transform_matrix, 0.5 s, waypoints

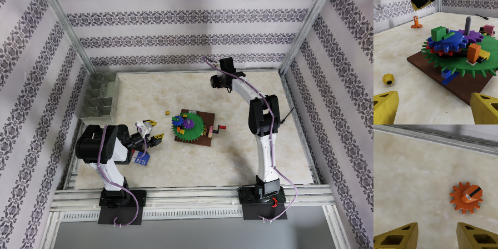R 585 -154 101, 64 17 -75, 24 -97 -1, 34. L 300 156 86, 53 -83 -18, -85 -53 -3, 65. Camera -177 22 957, 50 0 -87, -2 -100 -1
right matrix: 0.728 0.240 0.642 0.585 0.173 -0.971 0.167 -0.154 0.664 -0.011 -0.748 0.101; gripper: 0.034
left matrix: 0.070 -0.846 0.529 0.300 -0.165 -0.533 -0.830 0.156 0.984 -0.030 -0.176 0.086; gripper: 0.065

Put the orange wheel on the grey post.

right matrix: 0.716 0.101 0.691 0.609 0.067 -0.995 0.076 -0.188 0.695 -0.008 -0.719 0.084
